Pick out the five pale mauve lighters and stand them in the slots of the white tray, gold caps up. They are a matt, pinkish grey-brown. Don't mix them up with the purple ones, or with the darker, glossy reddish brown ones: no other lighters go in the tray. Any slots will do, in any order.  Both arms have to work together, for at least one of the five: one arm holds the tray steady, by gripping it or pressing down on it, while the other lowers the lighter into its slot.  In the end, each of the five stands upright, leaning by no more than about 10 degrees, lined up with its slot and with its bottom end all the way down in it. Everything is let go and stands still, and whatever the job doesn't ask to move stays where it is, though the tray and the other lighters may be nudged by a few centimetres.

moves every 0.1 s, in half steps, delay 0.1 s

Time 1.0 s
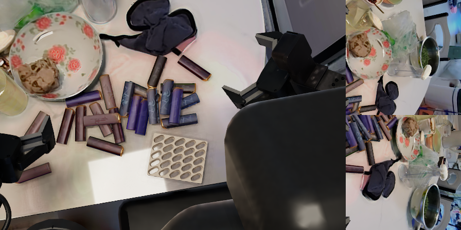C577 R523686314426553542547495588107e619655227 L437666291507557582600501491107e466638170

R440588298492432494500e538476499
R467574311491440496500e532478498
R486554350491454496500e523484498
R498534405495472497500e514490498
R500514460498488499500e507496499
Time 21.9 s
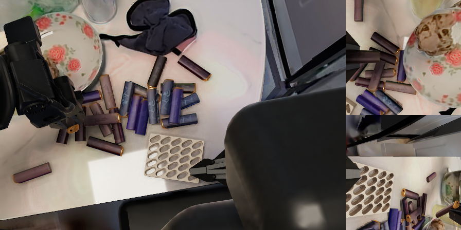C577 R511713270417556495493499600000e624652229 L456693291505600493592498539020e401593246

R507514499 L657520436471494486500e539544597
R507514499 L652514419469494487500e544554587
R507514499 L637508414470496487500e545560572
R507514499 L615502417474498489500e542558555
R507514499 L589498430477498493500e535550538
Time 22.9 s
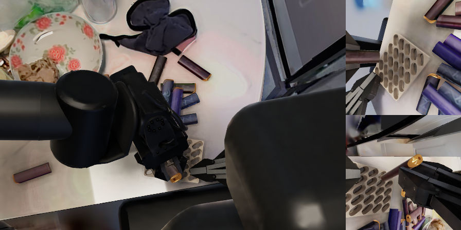C577 R511713270417556495493499600000e624652229 L499696268519591463588501548020e414609271

R507514499 L504500496
R507514499 L504500496
R507514499 L504500496
R507514499 L504500496
R507514499 L504500496
R507514499 L504500496
R507514499 L504500497
R507514499
R507514499
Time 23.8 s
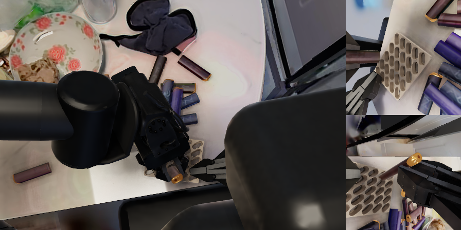C577 R511713270417556495493499600000e624652229 L500696268520591463588501548020e414609271

R507514499
R507514499 L499522497504502502500
R507514499 L500540496504502504500
R507514499 L498532495
R507514499 L498520499e499530484
R507514499 L497516501e496532478
R507514499 L499514497
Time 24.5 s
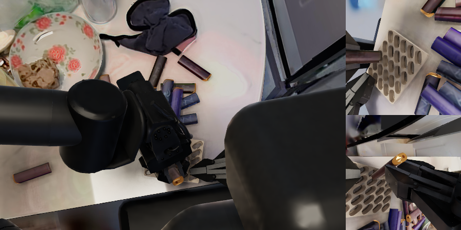C577 R511713270417556495493499600000e624652229 L501702267517592465589501546020e416613271

R507514499 L497512501
R507514499 L496510503
R507514499 L500508500496500498500e496518485
R507514499 L499506502486500493500e496518482
R507514499 L495504506479498489500
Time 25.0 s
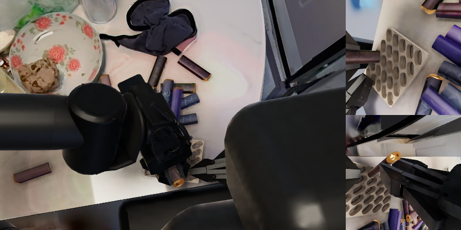C577 R511713270417556495493499600000e624652229 L501704267519591462589501546021e416617269

R507514499 L490504511475498487500
R507514499 L489504513473498487500
R507514499 L490506515477498488500e506534483
R507514499 L491508513482500491500e507556463
R507514499 L495508511484498492500
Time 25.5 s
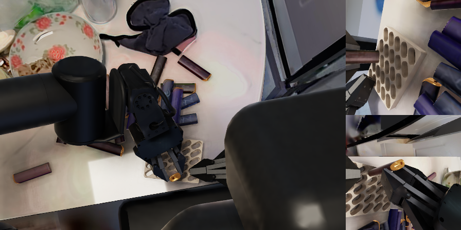C577 R511713270417556495494499600000e624652229 L500705269528578444589501545021e416621267

R507514499 L494506508489496495500
R507514499 L496508507496496498500
R507514499 L497508505
R507514499 L496508504
R507514499 L496506504
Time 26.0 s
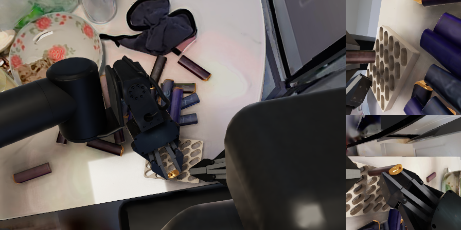C577 R511713270417556495494499600000e624652229 L499706270531573439589501546021e418630261

R507514499 L496504504
R507514499 L498504504e501506494
R507514499 L498502504e501506494
R507514499 L498502504
R507514499 L496502503
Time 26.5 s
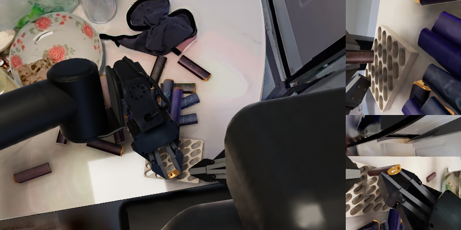C577 R511713270417556495494499600000e624652229 L499707270531573439589501546021e418631261

R507514499 L496502503
R507514499 L496500503
R507514499 L496500503
R507514499 L496500503
R507514499 L496502503
R507514499 L496502503
R507514499 L496500503
R507514499 L496500503
R508514497 L496500503500500500514
R508514497 L496500503500500500513
R507514499 L496500503500500500511
R507514499
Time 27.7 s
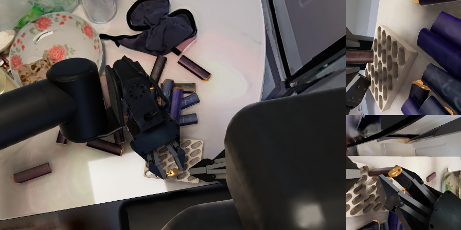C577 R511713270417556495494499600000e624652229 L499707270531573439589501546031e418630261

R507514499 L492492512511506505500
R507514499 L487484521520512510500
R508514497 L483484525526518511500
R508514497 L480490526529522510500
R507514499 L479494523529524510500
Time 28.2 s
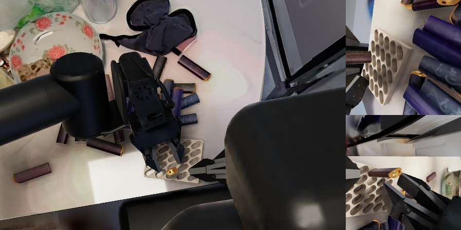C577 R511713270417556495494499600000e624652229 L497705274521583448593500537033e417628262

R507514499 L478496522529524510500
R507514499 L479496521526526506500
R507514499 L477496520525528504500e492470516
R508514497 L475498519525530504500e491464518
R508514497 L472498520525532504500
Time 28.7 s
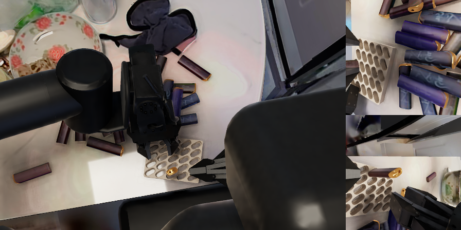C577 R511713270417556495494499600000e624652229 L493704280506594467599499514033e416624265

R507514499 L475500519522532500500
R507514499 L475500519521532499500
R507514499 L473500518519532498500
R507514499 L471500517517534497500e489468508
R508514497 L471500517514534498500e491468509
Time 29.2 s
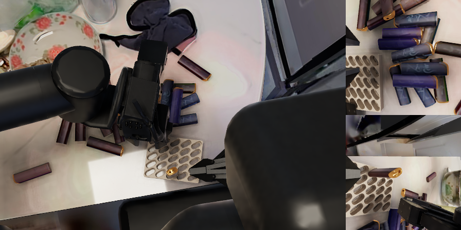C577 R511713270417556495494499600000e624652229 L487704284500599486599498483033e415619266

R508514497 L469498518513536497500
R507514499 L470500516511536496500
R507514499 L466502519510534498500
R507514499 L469500518506536496500
R507514499 L469500518505536498500
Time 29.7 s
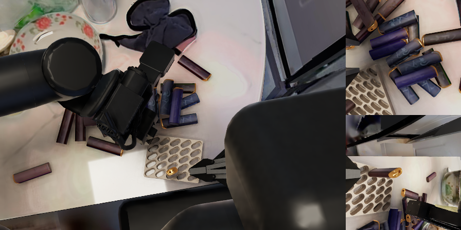C577 R511713270417556495494499600000e624652229 L481704288501600496587497451033e413614267

R508514497 L470498521505536498500
R508514497 L471500517503536499500
R507514499 L469498518502536501500
R507514499 L471498517502538501500
R507514499 L477498515501538503500
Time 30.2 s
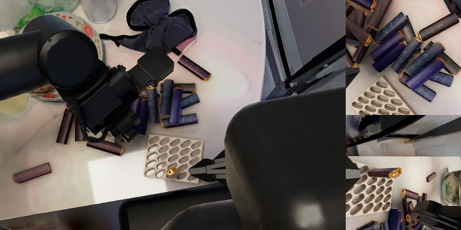C577 R511713270417556495494499600000e624652229 L474705291502600497566497425033e413611269

R507514499 L479498514500538504500
R507514499 L479498514499538506500
R508514497 L479498512499538506500e509464527
R508514497 L487498504500522504500e506464523
R507514499 L484498505499520506500
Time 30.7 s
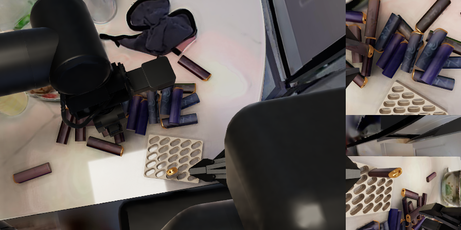C577 R511713270417556495494499600000e624652229 L469705294497600497538498408033e414607273

R507514499 L486500506498522508500
R507514499 L487500507500522509500
R507514499 L490500502500514504500
R508514497 L490500502500514504500e511472519
R508514497 L491500504501516507500e516468526
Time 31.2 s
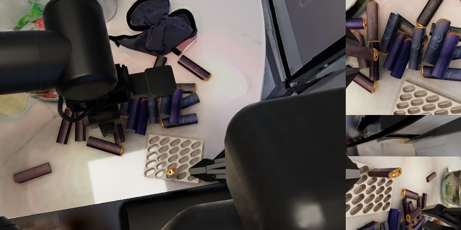C577 R511713270417556495494499600000e624652229 L467705295492600497523499403033e417602277

R507514499 L487500509500518509500
R507514499 L488500505500518509500
R507514499 L492500503502512505500
R507514499
R508514497 Le504490506
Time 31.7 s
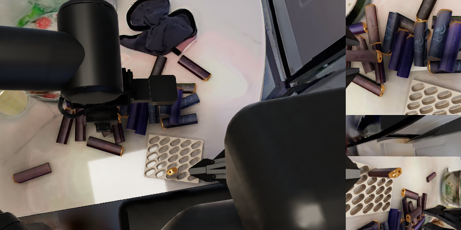C577 R511713270417556495494499600000e624652229 L465705297486599499511501401033e420597281

R508514497 Le504490506
R507514499 L496498504
R507514499 L496500503
R507514499
R507514499
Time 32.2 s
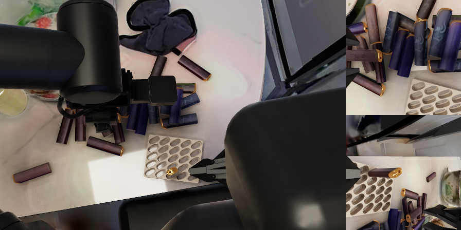C577 R511713270417556495494499600000e624652229 L465705296486599499510501401033e420596282

R508514497
R508514497
R507514499
R507514499
R507514499
R507514499
R508514497 L501520503e506510505
R508514497 L500558504498502499500e515530510
R507514499 L498570499498504499500e515536510
R507514499 L496542489e507522504
R507514499 L497512492
R507514499
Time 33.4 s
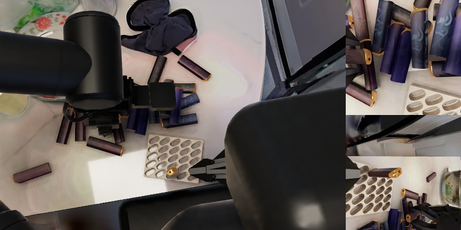C577 R511713270417556495494499600000e624652229 L465715297487599499509500400033e423601283

R507514499
R508514497
R508514497
R507514499
R507514499
R507514499
R508514497
R508514497
R507514499
R507514499
R507514499
R507514499 L499500502500500500494
R508514497 L499500502500500500494
R508514497 L500500500500500500487
R507514499 L500500500500500500487
R507514499 L500500500500500500487
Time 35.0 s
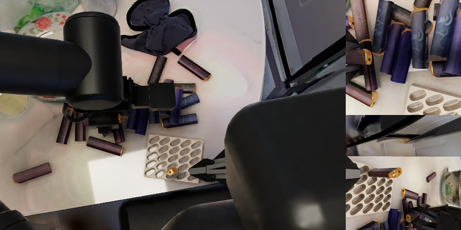C577 R511713270417556495494499600000e624652229 L465715297487599500509501400023e423601283

R507514499 L500500500500500500488
R507514499 L502500501500500500494
R508514497 L502500501500500500494
R508514497 L503480499497504496494
R507514499 L504460496496508494504
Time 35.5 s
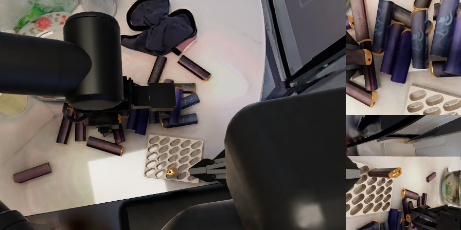C577 R511713270417556495494499600000e624652229 L465715297487599499508500400021e422600283

R507514499 L509452496494518486500
R508514497 L514456489489526481500
R507514499 L512462486488528479500
R507514499 L514470485488528479500
R507514499 L513476482488526479500
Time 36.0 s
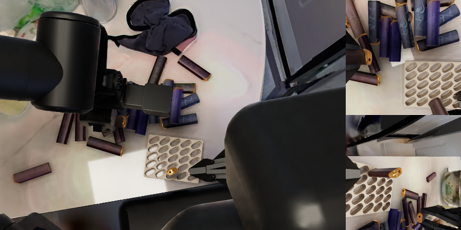C577 R511713270417556495494499600000e624652229 L469705294502600492487492401021e417588279

R508514497 L516480481487524478500
R508514497 L516482481487522476500
R507514499 L516484486487522476500
R507514499 L517486484487522476500
R507514499 L519488485487522476500
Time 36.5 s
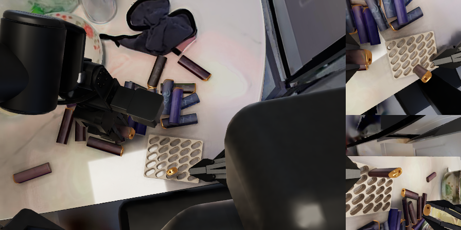C577 R511713270417556495494499600000e624652229 L475700288521595477462486408021e413584273

R508514497 L518488482486522475500
R508514497 L518490482484522474500
R507514499 L519492485483520476500
R507514499 L521492486485520477500
R508514497 L522492482484522474500
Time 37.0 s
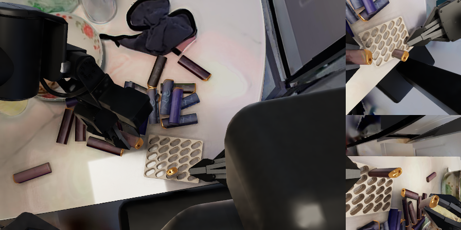C577 R511713270417556495494499600000e624652229 L480697282536584459442486420021e413588273

R508514497 L522494482484522474500
R507514499 L520498483484520474500
R507514499 L521498484484522474500
R508514497 L520502483481522475500
R508514497 L521504484481522475500
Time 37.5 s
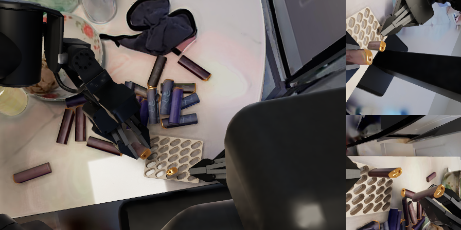C577 R511713270417556495494499600000e624652229 L486695277544566440424491435021e417598278

R507514499 L518514482483520476500
R507514499 L518520482486518479500
R508514497 L513520487489512486500
R508514497 L511518492494506490500
R507514499 L506516496497504496500
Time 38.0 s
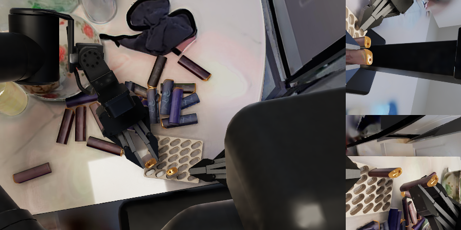C577 R511713270417556495494499600000e624652229 L489698273545550426415498447021e426612283

R507514499 L506514496499504497500
R507514499 L507510499
R508514497 L505510498
R508514497 L504508500499502497500
R507514499 L504508500
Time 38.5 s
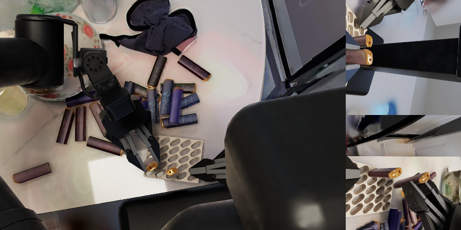C577 R511713270417556495494499600000e624652229 L490701272545548425414499449021e428616283

R507514499 L505508498499502497500
R508514497 L506504501
R508514497 L504502502
R507514499 L503500504
R507514499 L504498502
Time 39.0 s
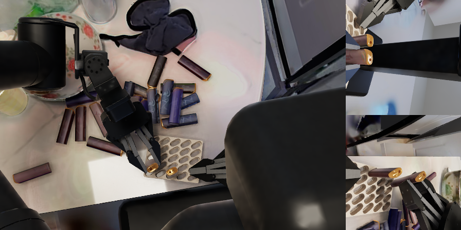C577 R511713270417556495494499600000e624652229 L490702271545547424414500449021e429618283

R508514497 L504498502
R508514497 L504498502
R507514499 L504498502
R507514499 L503498504
R508514497 L503498504
R508514497 L504498502
R507514499 L503498504
R507514499 L503500504
R508514497 L503500504
R508514497 L504498502
R507514499 L505498503
R507514499 L504498502
R508514497 L504498502
R508514497 L503498504
R507514499 L504504504506504505500
R507514499 L506512505511508510500
R508514497 L508510506508506506500
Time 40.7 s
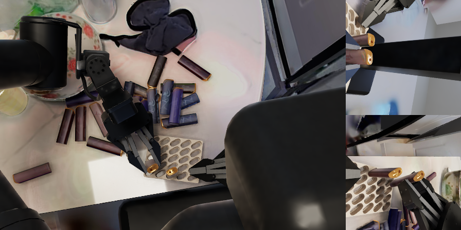C577 R511713270417556495494499600000e624652229 L490703271542550425413499451021e429618284

R508514497 L505508503
R507514499 L503508504
R507514499 L504508502
R508514497 L504508502
R508514497 L504506502
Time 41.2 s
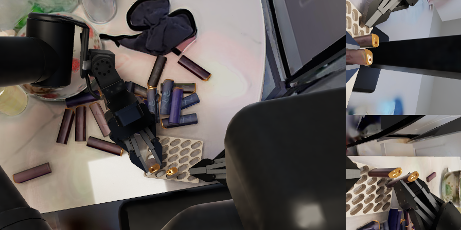C577 R511713270417556495494499600000e624652229 L490705272540553425412498452021e430618284

R507514499 L506506501496500498500
R507514499 L507506499495500497500
R508514497 L503504499493502496500
R508514497 L502504501491502496500
R508514497 L504502502496500496500
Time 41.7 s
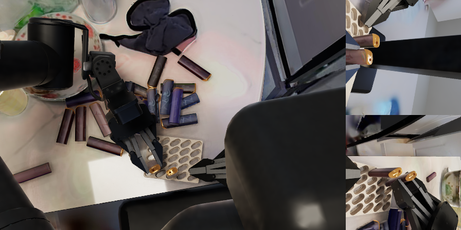C577 R510713270417556495494499600000e624652229 L491706271541548423412498452021e432621284

R508514497 L504502500
R507514499
R507514499
R508514497
R508514497
R507514499
R507514499
R508514497
R508514497
R507514499
R507514499
R508514497
R508514497 L496500507502500501508
R507514499 L493500514
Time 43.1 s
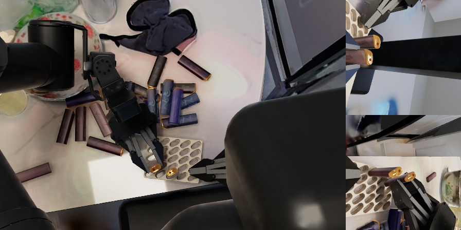C577 R510713270417556495494499600000e624652229 L491707271542547422412499452021e434623284

R507514499 L492500516504502502500
R508514497 L490502515
R508514497 L490504515
R508514497 L491504513504500502500
R508514497 L494506508
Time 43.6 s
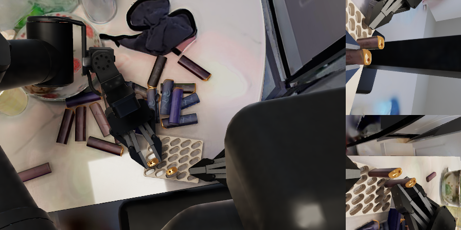C577 R510713270417556495494499600000e624652229 L490707274541548423412499453021e434623285

R508514497 L495506506
R508514497 L494506504
R508514497 L496506504
R508514497 L496504504
R508514497 L496504504
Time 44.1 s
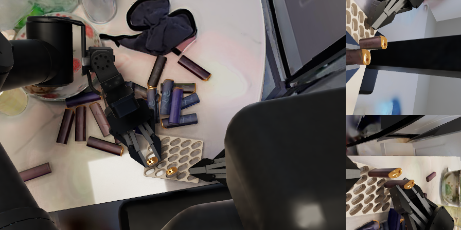C577 R510713270417556495494499600000e624652229 L490708274541548423412500453021e435624284

R508514497 L495504502
R508514497 L495502502
R508514497 L495502502
R508514497 L495502502
R508514497 L495502502
R508514497 L495502502
R508514497 L495502502
R508514497 L495502502
R508514497 L495502502
R508514497 L496502500
R508514497 L496502500
R508514497 L496502500
R508514497
R508514497
R508514497
R508514497
R508514497
R508514497 L497500501500500500514
R508514497 L497500501500500500513
R508514497 L503496499500500500510
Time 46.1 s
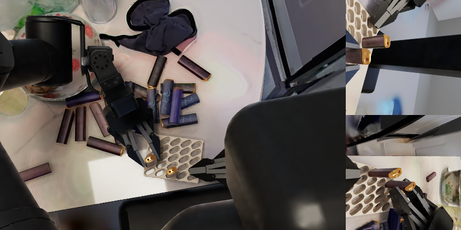C577 R510713270417556495494499600000e624652229 L489709275541549423412499453027e435624284

R508514497 L505496498
R508514497 L499476511500494500500
R508514497 L492460521499490502500
R508514497 L481458533499478511500
R508514497 L477464533498470517500
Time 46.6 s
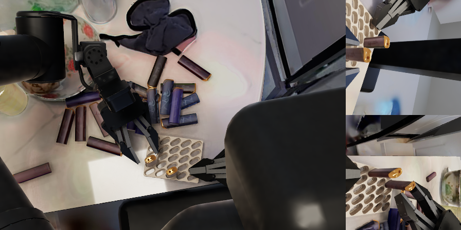C577 R510713270417556495494499600000e624652229 L487705277543551425415495448033e431619284

R508514497 L476470530500466518500
R508514497 L481478529498466517500
R508514497 L485484526497466519500
R508514497 L486486524497466519500
R508514497 L487486521498466517500
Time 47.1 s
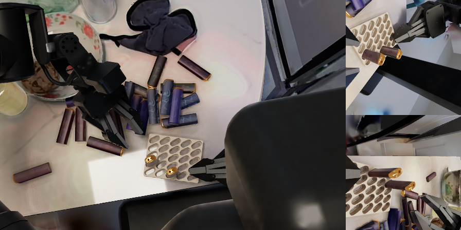C577 R510713270417556495494499600000e624652229 L480702285553559439437479425033e420607279

R508514497 L488490519496466516500
R508514497 L491490518496466516500
R508514497 L493492519496466516500
R508514497 L496492518495466515500
R508514497 L494492517494466517500
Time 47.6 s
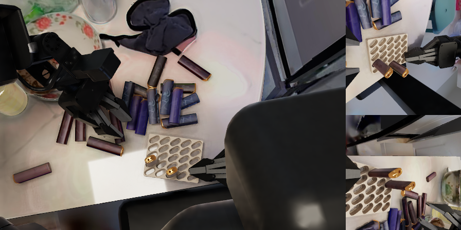C577 R510713270417556495494499600000e624652229 L475701290558567454467468411033e414598274

R508514497 L496492516494466517500
R508514497 L498492517495466515500
R508514497 L497494514495466515500
R508514497 L498496513495466515500
R508514497 L501494512495466515500
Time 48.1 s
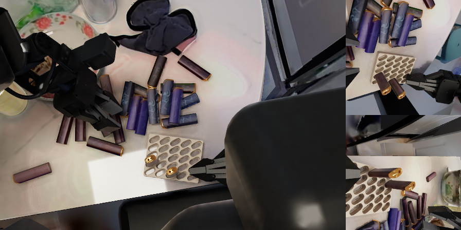C577 R510713270417556495494499600000e624652229 L472701294558575469503460408033e410592269

R508514497 L503494513495466515500
R508514497 L503494513494466513500
R508514497 L503496513494466513500
R508514497 L504496513495466515500
R508514497 L506496514495466515500
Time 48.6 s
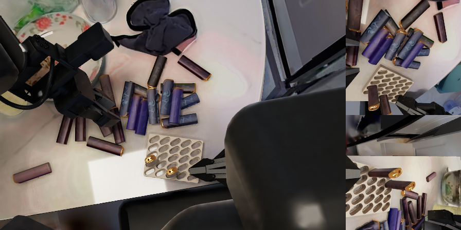C577 R510713270417556495494499600000e624652229 L470702297553583482538458418033e409589267

R508514497 L507496513494466513500
R508514497 L505496512493466514500
R508514497 L505496512493466514500
R508514497 L507496513493466514500
R508514497 L507498513493466514500
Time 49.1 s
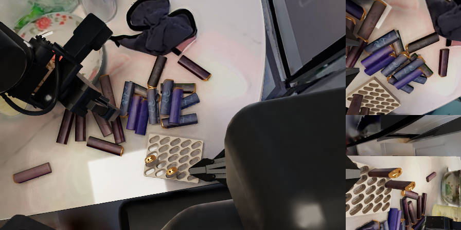C577 R510713270417556495494499600000e624652229 L469703300544590492568461438033e409587267

R508514497 L508500511492468516500
R508514497 L507500508492468516500
R508514497 L506500510492468516500
R508514497 L506502510490468515500
R508514497 L505502512489468517500
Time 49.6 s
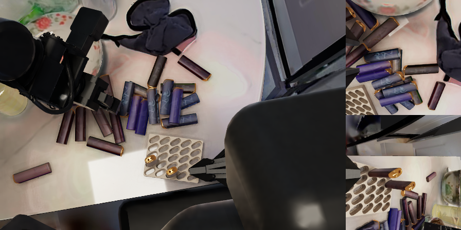C577 R510713270417556495494499600000e624652229 L468703302531595496589470466033e410588269

R508514497 L505504512489468517500
R508514497 L505504512489468517500
R508514497 L504506511487468516500
R508514497 L503506513487470516500
R508514497 L503508513487470518500
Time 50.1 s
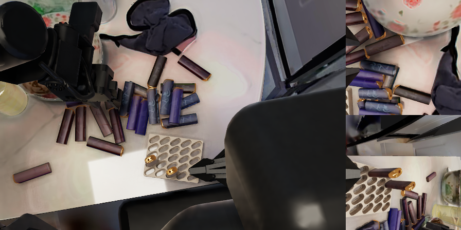C577 R510713270417556495494499600000e624652229 L467705304516598492599483497033e414588274

R508514497 L504506511487470516500
R508514497 L505504507493482510500
R508514497 L504506506496488507500
R508514497 L504506506495488506500
R508514497 L504508506494486508500
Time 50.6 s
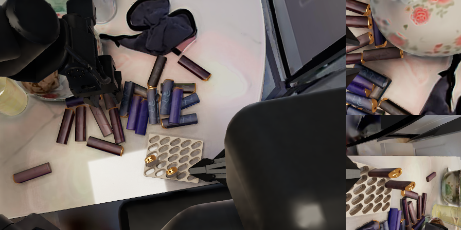C577 R510713270417556495494499600000e624652229 L466707305508599486598495517033e417590278

R508514497 L503508508494486508500
R508514497 L504506504496490504500
R508514497 L504502504
R508514497 L506500501
R508514497 L508498502
